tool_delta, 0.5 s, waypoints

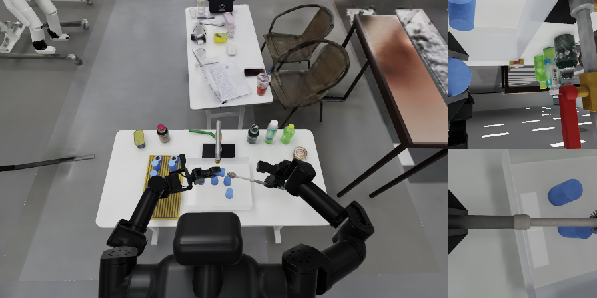R 233 1141 454, -31 95 6, 17 0 99, 15. L -19 1098 499, 93 15 34, 17 -98 -3, 37. Camera 1252, 1 87 49, 100 -1 0

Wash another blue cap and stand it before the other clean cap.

R500500501501500500485 L533493434533508511485
